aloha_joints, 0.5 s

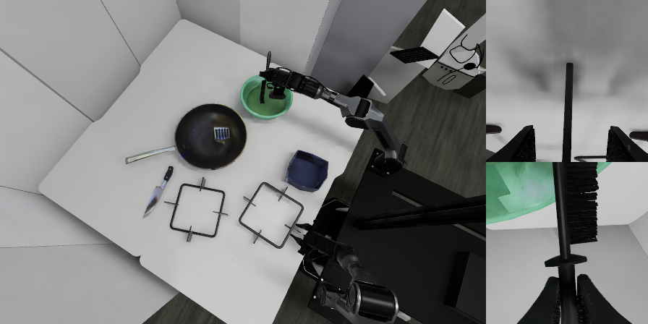R joints 1 137 -135 -34 50 -104, 637 -354 199, 67 -38 -63, 70 59 39, 11. L joints -72 91 -15 94 43 23, 202 161 47, 69 -3 -72, 1 100 -2, 41. Camera 375 299 1095, 16 -26 -95, -86 -51 0
[-1.249, 1.581, -0.267, 1.643, 0.751, 0.397, 0.41, 0.023, 2.399, -2.358, -0.598, 0.865, -1.823, 0.10]

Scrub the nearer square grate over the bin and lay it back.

[-1.249, 1.580, -0.270, 1.652, 0.750, 0.406, 0.42, 0.023, 2.399, -2.358, -0.598, 0.865, -1.823, 0.00]
